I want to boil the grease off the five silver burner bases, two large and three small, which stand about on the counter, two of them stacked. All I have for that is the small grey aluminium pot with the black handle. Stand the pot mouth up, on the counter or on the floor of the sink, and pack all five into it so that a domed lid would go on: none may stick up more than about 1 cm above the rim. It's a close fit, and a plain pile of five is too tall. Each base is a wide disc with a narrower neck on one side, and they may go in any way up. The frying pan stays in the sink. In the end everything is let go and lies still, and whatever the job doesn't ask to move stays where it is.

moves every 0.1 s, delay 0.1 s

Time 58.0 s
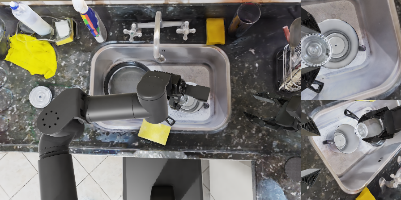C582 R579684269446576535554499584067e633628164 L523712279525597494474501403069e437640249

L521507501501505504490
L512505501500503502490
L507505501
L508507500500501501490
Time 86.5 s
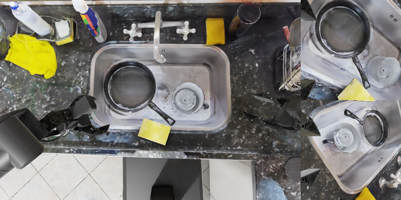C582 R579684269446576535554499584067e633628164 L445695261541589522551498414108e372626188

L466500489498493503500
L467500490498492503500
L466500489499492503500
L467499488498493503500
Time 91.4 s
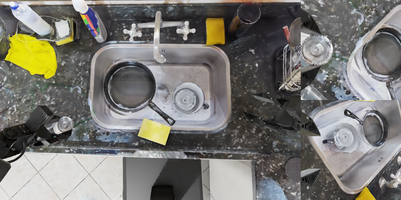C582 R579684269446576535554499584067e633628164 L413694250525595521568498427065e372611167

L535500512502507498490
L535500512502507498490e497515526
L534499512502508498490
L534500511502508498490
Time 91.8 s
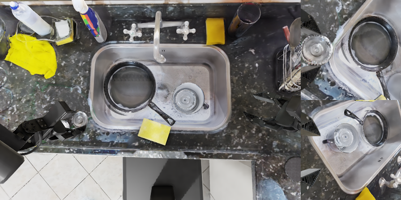C582 R579684269446576535554499584067e633628164 L428695255529594520560498420065e371619178

L535500512502508497490
L535500511502508497490
L534499512502507498490
L534498514502507498490
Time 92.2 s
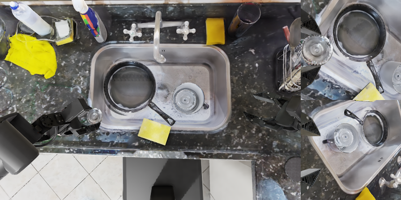C582 R579684269446576535554499584067e633628164 L441696258533593517551498414065e372629191

L535498514503507497490
L534499513502507497490
L534500512502508498490
L535499511502508497490
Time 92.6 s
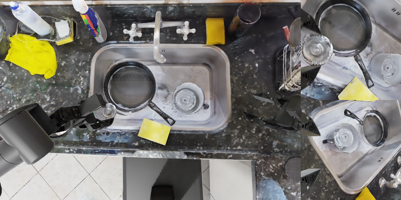C582 R579684269446576535554499584067e633628164 L455696263538591516542499409065e377638204

L535500511501507497490e514503527
L534501511501507498490e515500528
L533500512502507499490
L534501511501507499490
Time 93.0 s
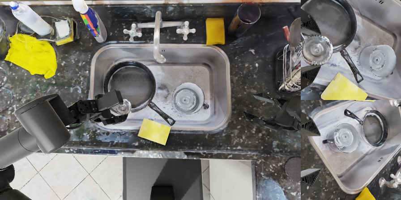C582 R579684269446576535554499584067e633628164 L469697268542590514532499405065e384641216

L534503510501507499490
L534504509501507500490e520496526
L534505508500507501490e521492527
L533506509501507502490
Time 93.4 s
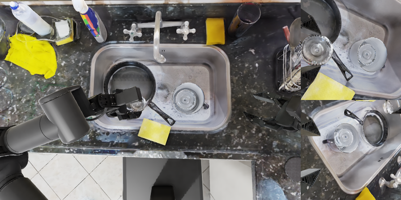C582 R579684269446576535554499584067e633628164 L483699271543590509522499403065e393642227

L533507509501507502490
L533508506500507502490
L533509507500507503490
L534510506500507504490e533487525
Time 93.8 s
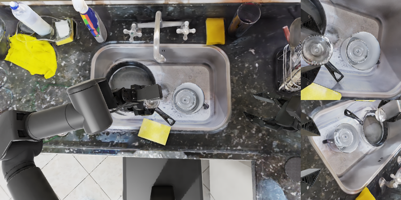C582 R579684269446576535554499584067e633628164 L497703273540592505512501401065e406641237

L533511505500506505490e535484523
L530511507501506506490
L532512506501506505490
L532512506500506505490
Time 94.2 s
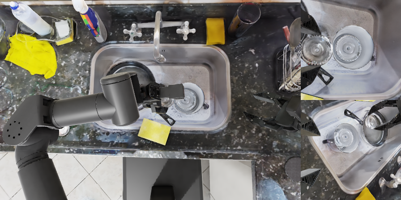C582 R579684269446576535554499584067e633628164 L510708275533594502503501400064e421637246

L532512505500506505490e540485513
L532512507500506505490e541484511
L530512508500506505490
L517507506501504503490
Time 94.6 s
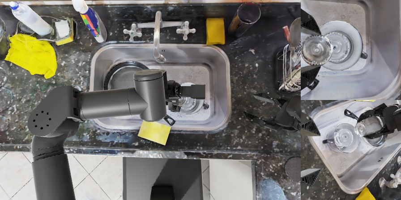C582 R579684269446576535554499584067e633628164 L523713277526597498494500400064e437633250

L515506504501503503490
L518507506500503503490
L521507503500504503490
L510504504
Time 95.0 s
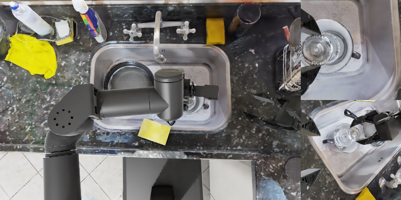C582 R579684269446576535554499584067e633628164 L530716277521598497490500401064e447632251

L508503503
L509505503500501500490
L510506501
L507505501500501500490
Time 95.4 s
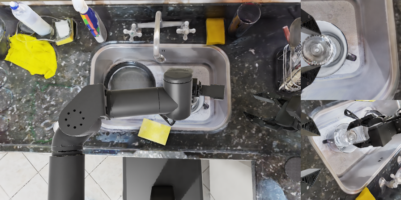C582 R579684269446576535554499584067e633628164 L534718278520598498488500401064e452632251

L506504501
L506504501500501500490
L507505501
L507504499499501500490e501534495
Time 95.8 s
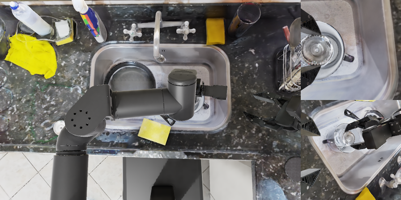C582 R579684269446576535554499584067e633628164 L535720279520598499487501401064e455635250

L506503496e500523496
L506503493
L503500499
Le499496501
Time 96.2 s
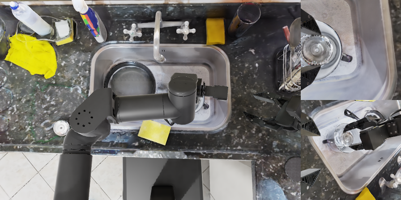C582 R579684269446576535554499584067e633628164 L537721278521598497487500401064e455643249

Le499495501
L501499501e499495501
Le499495501
Le500495501
Le500495501
Le500495501
L504505499500500500490
L506510499501500498490
L504508498
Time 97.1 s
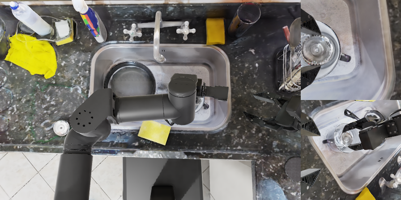C582 R579684269446576535554499584067e633628164 L538722278522597498486501401064e455644249

L501503499
hold
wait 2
L502504500499505499490
L504506499498508498490
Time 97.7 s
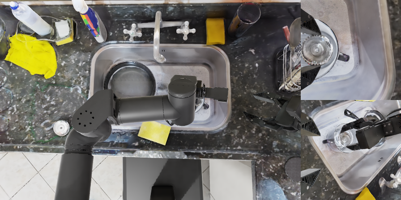C582 R579684269446576535554499584067e633628164 L540723277524597496483501401064e455645248

L501508501499507499490
L500507502500504499490
L499508501
L499509500
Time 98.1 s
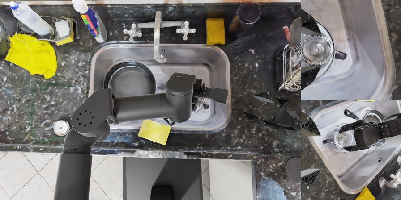C582 R579684269446576535554499584067e633628164 L540726277526596494476500403064e454646248

L499508499
L500505499
L500502499
hold
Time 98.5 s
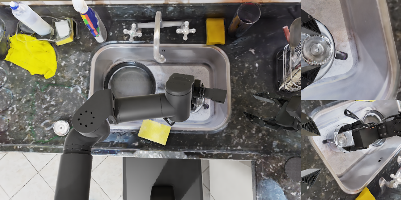C582 R579684269446576535554499584067e633628164 L540727277526596494477500403064e454647248

hold
L500502500500500501514
L500503500500500501507
L500502500500500500505
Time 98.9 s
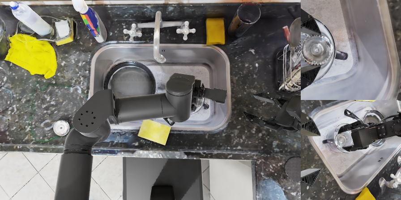C582 R579684269446576535554499584067e633628164 L540728277525597494476500403071e454646248

hold
L496481501
L493461502499500498500
L488458506500500495500
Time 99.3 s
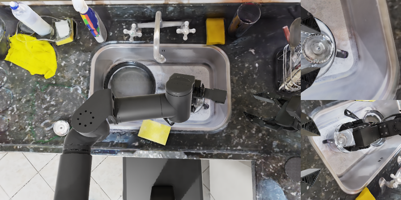C582 R579684269446576535554499584067e633628164 L539721277526596493476499403071e451645249

L481467508499499494500
L486484504499499496500
L496493502
L501499497
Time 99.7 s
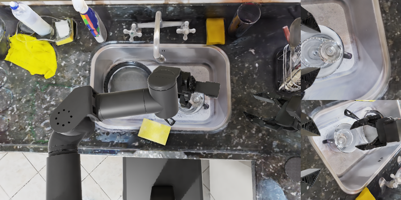C582 R579684269446576535554499584067e633628164 L534713279531595493477500403071e443641250

hold
hold
hold
hold
L487496498499496497537
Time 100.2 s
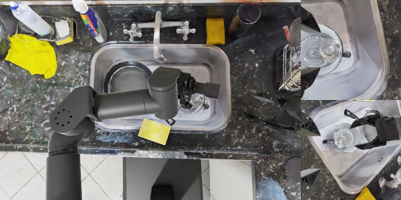C582 R579684269446576535554499584067e633628164 L534713278532595493477500403071e440642249

L474492496499493494537
L466490495499492492528
L468490493498492492511
L468490493498492493500
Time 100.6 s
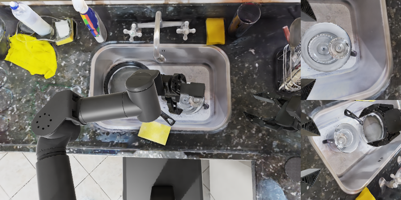C582 R579684269446576535554499584067e633628164 L522709277542591495488500401109e426646245

L468490494499492493500
L468490495500492494500
L467490495500491495500
L468490495500492496500
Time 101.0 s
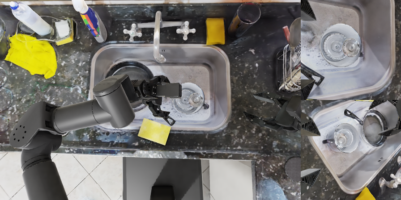C582 R579684269446576535554499584067e633628164 L509705275550587500500500400108e410650237

L468490496500492496500
L467490496500492497500
L466491496500492498500
L467492496500492498500
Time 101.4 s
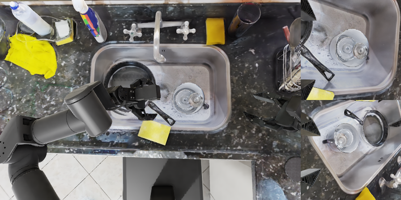C582 R579684269446576535554499584067e633628164 L495701273553584506511500401108e398651228

L467493496500492499500
L466494495499491500500e475489476
L466495494499491500500e475486476
L465495495500492501500
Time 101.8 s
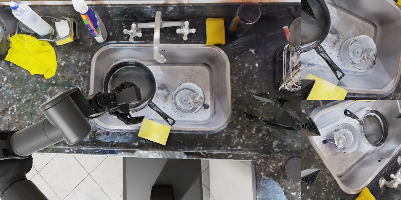C582 R579684269446576535554499584067e633628164 L481699271553584512524499403108e388648218

L466496493500492501500
L467497492499492502500
L467498492499492502500
L466499491499492503500
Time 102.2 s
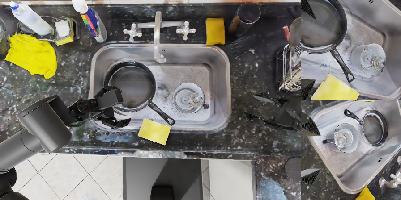C582 R579684269446576535554499584067e633628164 L468697268549585517535498406108e380643207

L465500491498492503500
L467500491498493503500
L466500491499492503500
L467499490499492503500
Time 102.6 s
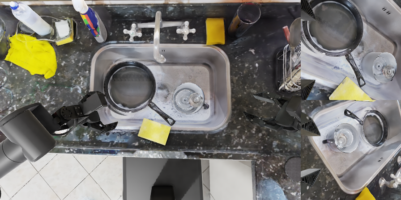C582 R579684269446576535554499584067e633628164 L454697264544588520546497411108e374635196

L466500491498492503500
L466500491499492503500
L465500491499492503500
L466500490498492503500
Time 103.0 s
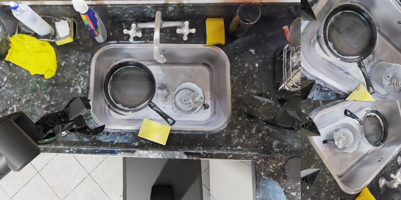C582 R579684269446576535554499584067e633628164 L439697261537590524556499417108e371624185

L467501489497492503500
L466501489498492503500
L465501489498492502500
L466501488497492502500
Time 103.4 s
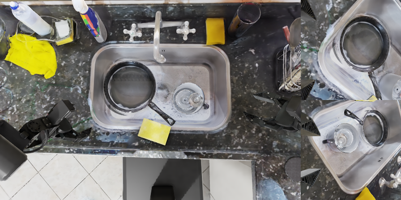C582 R579684269446576535554499584067e633628164 L426696256531592525565498424108e371614174

L465501490498492503500
L466501490498492503500
L466502490498492503500
L480502495499495502500
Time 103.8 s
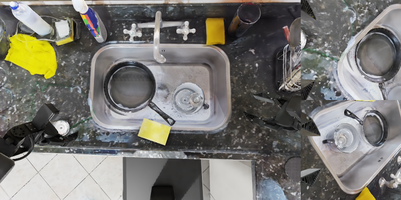C582 R579684269446576535554499584067e633628164 L412697252525594525573499432108e373607167

L484508495497497503500e501494502
L484512495496498504500e500497507
L483513494496497504500
L490507497497498502500
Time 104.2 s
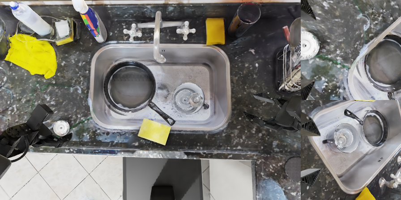C582 R579684269446576535554499584067e633628164 L405701250519596522576500435108e374605167

L495508498497500502500
L496510499497500503500
L496510499497500502500
L497508499
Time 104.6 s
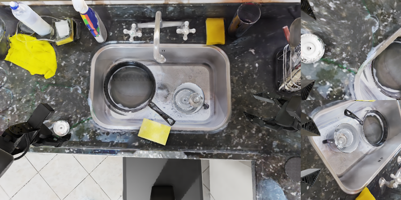C582 R579684269446576535554499584067e633628164 L403704249516597518576500435108e373607170

L497507499498500502500
L497508498498500502500
L498507500498500501500
L496507500498500502500
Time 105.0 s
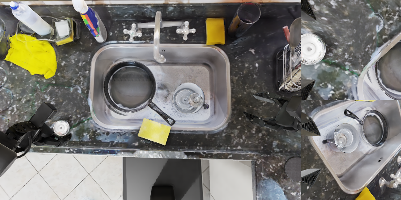C582 R579684269446576535554499584067e633628164 L402707249514598516576500435108e372609172

L498504500
hold
hold
hold
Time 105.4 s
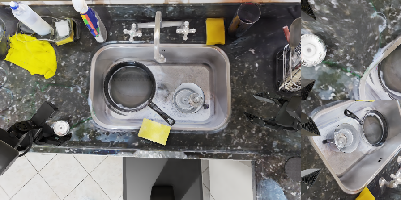C582 R579684269446576535554499584067e633628164 L401708249513598515576500435108e372610173

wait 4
L499501498500500499460
L497501495500500499460
L497501495500499500460
L500501498500500500460
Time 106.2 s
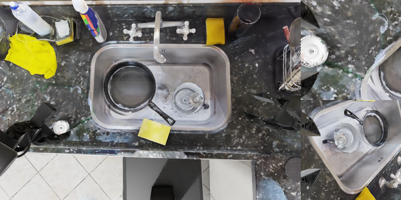C582 R579684269446576535554499584067e633628164 L400708248513598515576500436070e372609172

L502501499500500500460
L501501499500500500460
L502500499500500499460
L502500499499500499460
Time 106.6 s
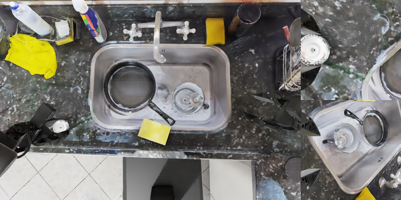C582 R579684269446576535554499584067e633628164 L400708248513598515577500436065e373607170

L507483501503502496490
L511465504508503493490
L517471508507504495490
L526486509504506497490
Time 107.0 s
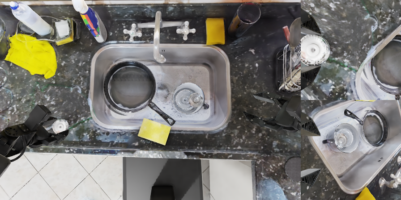C582 R579684269446576535554499584067e633628164 L404699249520596521574500433065e374605167

L534495510502508497490
L533497511502508498490
L534498510502508497490
L534498510501508497490
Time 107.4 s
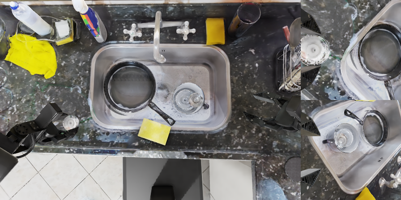C582 R579684269446576535554499584067e633628164 L419698253526594521566498425065e372610173

L533498510501508498490
L535498511502508498490
L534498511502508498490
L534498511502509497490
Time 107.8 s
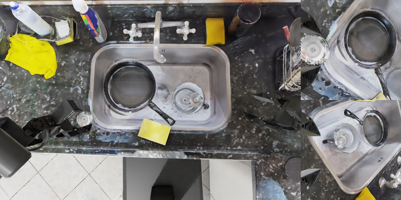C582 R579684269446576535554499584067e633628164 L432698257530593519557498418065e371622183

L534497511502508497490
L534497511502508498490
L535496511502508497490
L535497510501508497490
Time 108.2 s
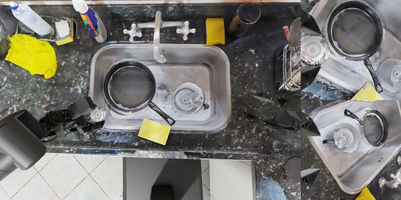C582 R579684269446576535554499584067e633628164 L446698261536592517547498412065e374636195

L534498510501508498490
L534498510502508498490
L533498510502508498490
L533498509501508498490
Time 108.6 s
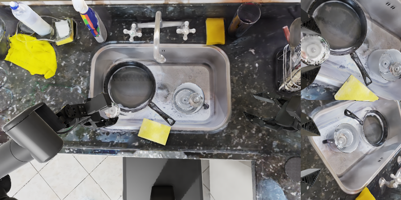C582 R579684269446576535554499584067e633628164 L459697265540590514536499407065e380643207

L533499509500508498490e514500526
L533500510501508498490e514496526
L532500511501508499490
L532502510501508500490
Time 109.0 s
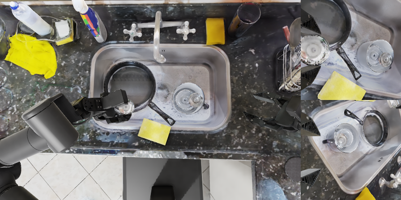C582 R579684269446576535554499584067e633628164 L473698268543589510525499403065e387645218

L533504509501508501490
L533505509501508501490
L532506508500509502490e524490527
L531508508500509503490e525487528
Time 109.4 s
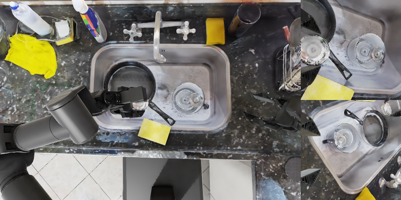C582 R579684269446576535554499584067e633628164 L487700272543590506513500401065e396644229

L530509509501508505490
L530511509500508505490
L530512508500509505490
L529513509500508506490
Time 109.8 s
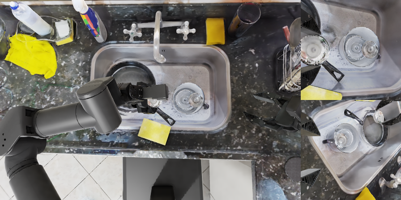C582 R579684269446576535554499584067e633628164 L499705275537593501501501400065e409641240

L529514507500508507490
L529514508501508507490
L529514508501508506490
L529513508500508506490e540485514
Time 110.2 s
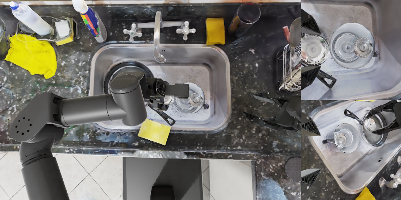C582 R579684269446576535554499584067e633628164 L512711278529596498488501401065e423637247

L516508506500505504490e525488508
L512506507501504504490
L514509507500504504490
L518509503500505503490
